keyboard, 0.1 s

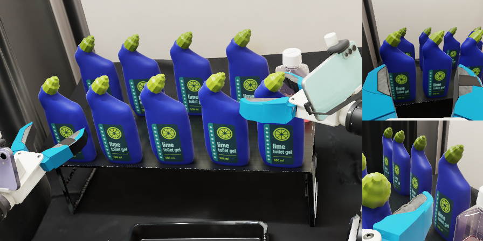R 76 544 849, -66 6 75, 75 3 66, 106. L -330 549 813, 37 -1 93, 93 0 -37, 110. Camera 883, -9 57 82, 99 16 0

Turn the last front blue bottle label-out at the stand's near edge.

L> x1
